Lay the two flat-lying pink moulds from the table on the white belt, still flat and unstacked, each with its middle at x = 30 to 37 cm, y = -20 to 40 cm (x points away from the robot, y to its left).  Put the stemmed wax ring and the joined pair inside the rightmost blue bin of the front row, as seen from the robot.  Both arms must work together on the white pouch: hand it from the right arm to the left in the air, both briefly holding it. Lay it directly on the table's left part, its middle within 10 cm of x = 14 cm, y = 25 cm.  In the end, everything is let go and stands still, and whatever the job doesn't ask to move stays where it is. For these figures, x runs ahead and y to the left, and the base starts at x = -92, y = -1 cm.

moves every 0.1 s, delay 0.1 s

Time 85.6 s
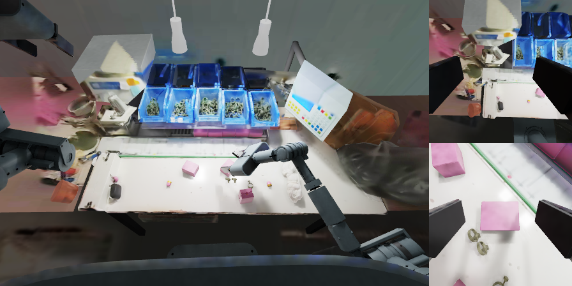C555 R518696365454581537563501577088e599648263 L393576381497582557600501503088e389595315 E498554

R498508502499500499500
R496516504
R493522505
R492526505
R494520503
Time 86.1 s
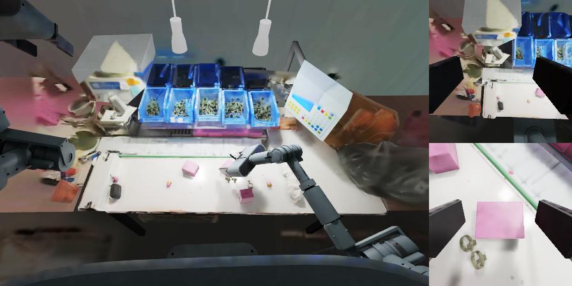C555 R515704367455581536563501577088e597648264 L393576381497582557600501503088e389595315 E498554

R496513502
R498506501500500500460
R500500501500500500460
R500500501500500500460
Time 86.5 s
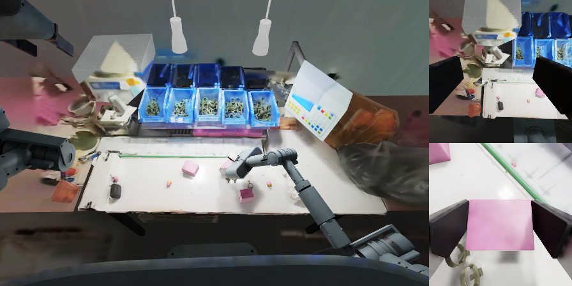C555 R514709368455582536563501577067e595648264 L393576381497582557600501503088e389595315 E498554

R500500500500500500460
R500499500500500500460
R500499501500500500460
R501492502
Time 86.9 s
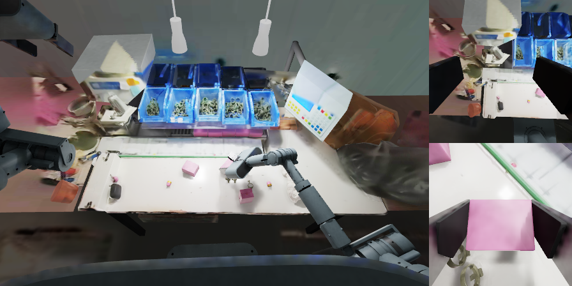C555 R514709368455582536563501577063e595647265 L393576381497582557600501503088e389595315 E498554

R502484504500502500490
R502479516500508500490
R502477527501513500490
R500483540501519500490
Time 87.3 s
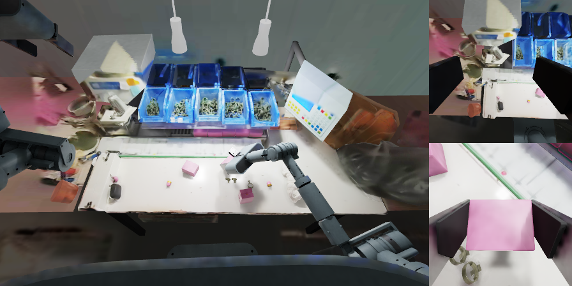C555 R515703372459582539570501572063e592646267 L393576381497582557600501503088e389595315 E498554

R498491549500523500490
R496502546500521500490
R495513540500518501490
R495516529500512501490
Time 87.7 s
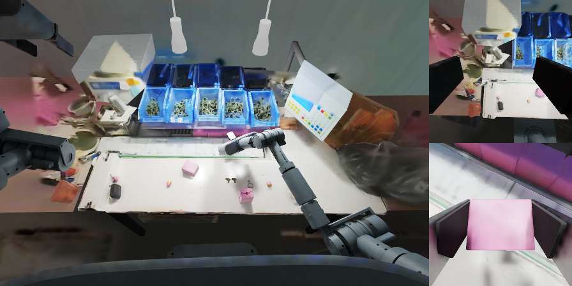C555 R515702392473582551589500546064e581642276 L393576381497582557600501503088e389595315 E498554

R496517519500507500490
R498514512500504500490
R498511508
R499505504500500500525
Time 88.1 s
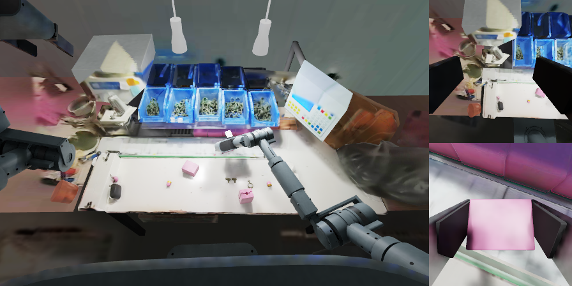C555 R514709399479582553593501536064e574637281 L393576381497582557600501503088e389595315 E498554

R500501501500500500525
R500499500500500500517
hold
hold
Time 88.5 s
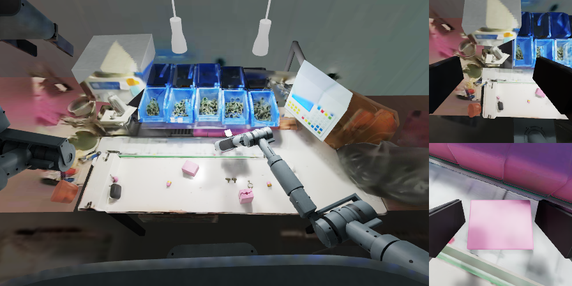C555 R514709401479582554593501536088e574637282 L393576381497582557600501503088e389595315 E498554

hold
R501493496
R503487492
R501477483501496500500
R499469475500492500500
R489470471500486500488
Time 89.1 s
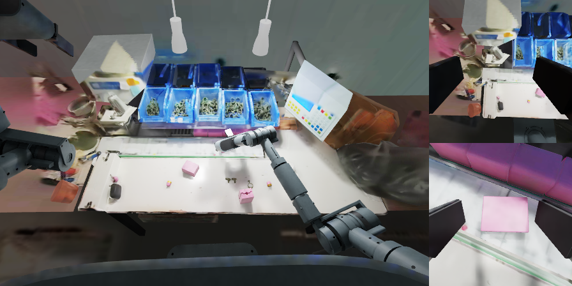C555 R514701395476582553591500541088e576640278 L393576381497582557600501503088e389595315 E498554

R480473470501481500488
R466479465501478500500
R456482462501477500500
R451492463500478500500
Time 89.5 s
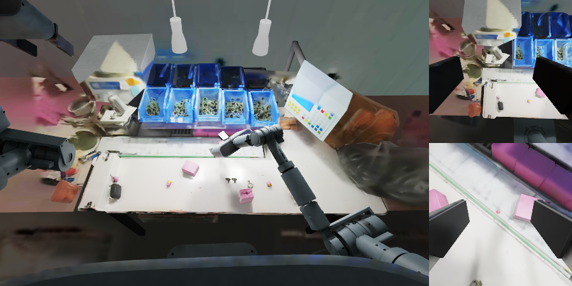C555 R503690380462581544575500566077e580642275 L393576381497582557600501503088e389595315 E498554

R448501465500478500500
R455510472500479500500
R462516479500481501500e494493512
R474515487500489500500e496495509
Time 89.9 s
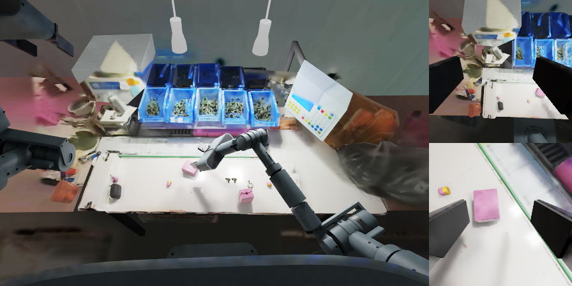C555 R481692366449581528549500587077e576641276 L393576381497582557600501503088e389595315 E498554

R487513495500496499500
R494506498
R498501499
hold
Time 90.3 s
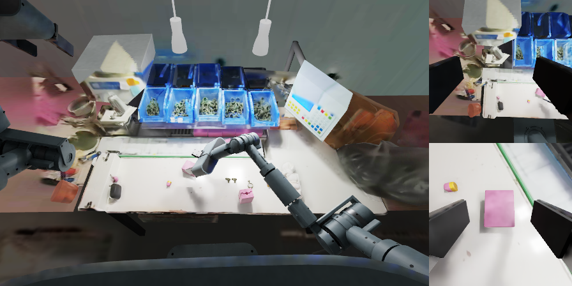C555 R477697363448582525543500590077e575640278 L393576381497582557600501503088e389595315 E498554

hold
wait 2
R497508501
R494516502
R493522502
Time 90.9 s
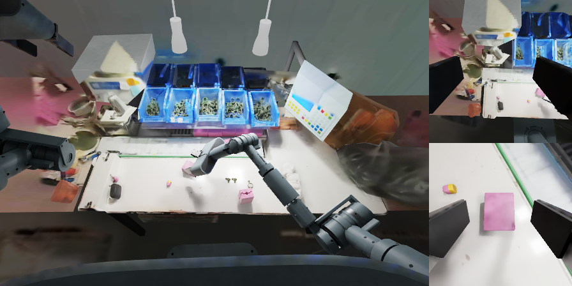C555 R475698364447581525543500590077e574639278 L393576381497582557600501503088e389595315 E498554

R491525503
R493520502
R496513501
R498506500499500501460e503498505
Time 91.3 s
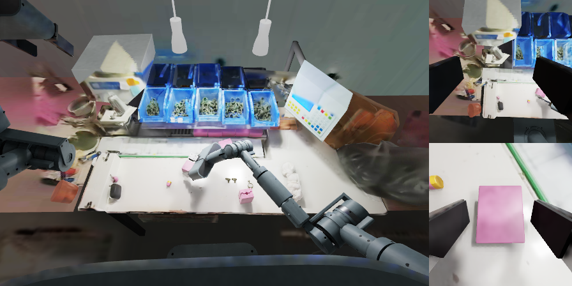C555 R472708365447581525543500590077e571638279 L393576381497582557600501503088e389595315 E498554

R499501500500500501460e506499505
R501500501501500499460
R501500500500500500460
R500500500500500500460
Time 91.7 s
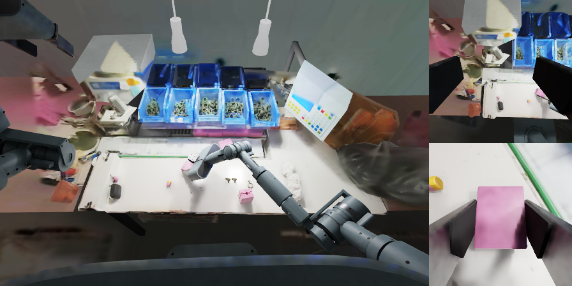C555 R471708365447581524543501590049e572638280 L393576381497582557600501503088e389595315 E498554

R500500500500500500460
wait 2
R503492502
R505485504500502500490
R510479516500509500490
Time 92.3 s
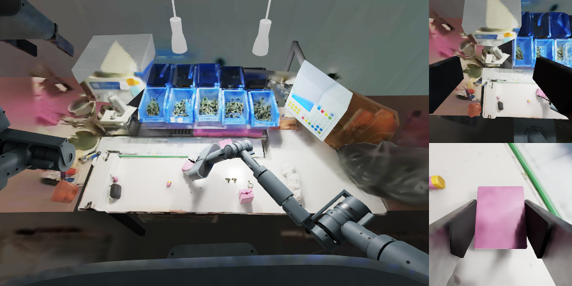C555 R472707365447581524543501590049e572638280 L393576381497582557600501503088e389595315 E498554

R514475526500515500490
R517482539501521500490
R519491548501526500490
R516505546500523500490
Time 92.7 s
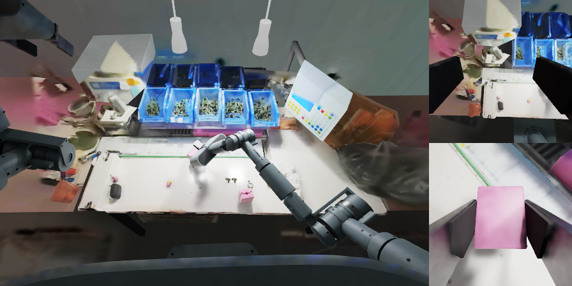C555 R479699379456581538566501575049e572636283 L393576381497582557600501503088e389595315 E498554

R511515541500520500490e485482520
R506518529500514500490e487483518
R503518519500508499490
R501515512500505500490
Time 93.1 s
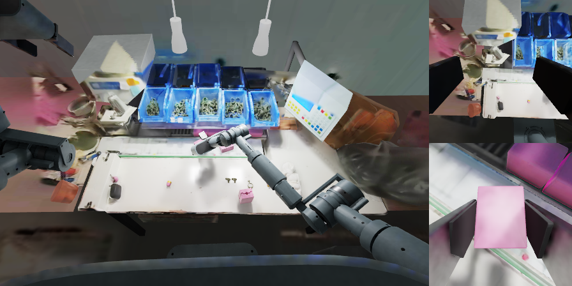C555 R484706394468581549584500555049e566630289 L393576381497582557600501503088e389595315 E498554

R499511507
R500506502499500500525
R500501500499500500525
R500499501500500500517
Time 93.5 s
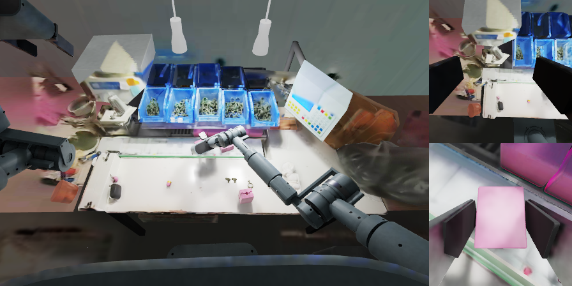C555 R484709397469581550585501552065e563627291 L393576381497582557600501503088e389595315 E498554

hold
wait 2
R503494496
R505488491
R513479482499501499500
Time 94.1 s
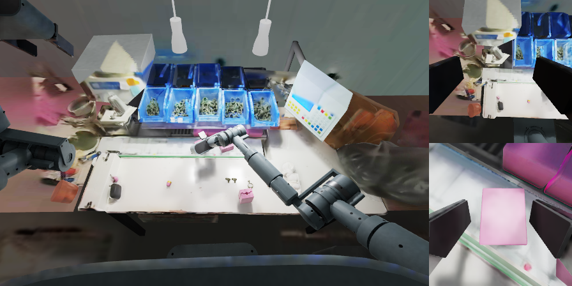C555 R484707396469581549585501553074e564629290 L393576381497582557600501503088e389595315 E498554

R520472474497503498500
R530473467494505496471
R538476461490507495471
R543483460487508494488e520508496
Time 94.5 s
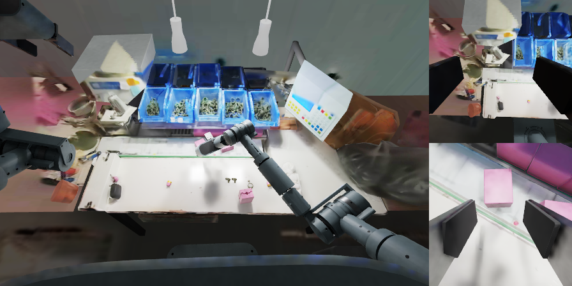C555 R495696383476587544588501548052e572635284 L393576381497582557600501503088e389595315 E498554

R546490461486509493500e518504500
R549493462486509493500
R549494462486508494500
R549502462485508495500
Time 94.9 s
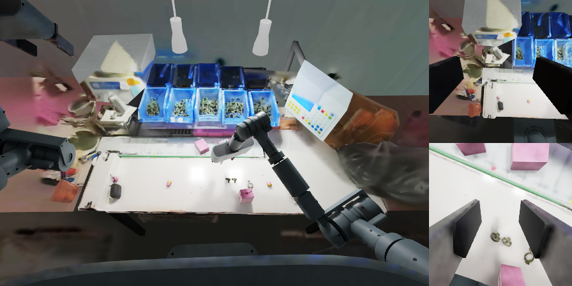C555 R516692364491596525593500536046e580638282 L393576381497582557600501503088e389595315 E498554

R548509462485508496500
R542515467487508496500
R536519471489507497500
R523517482494504498500
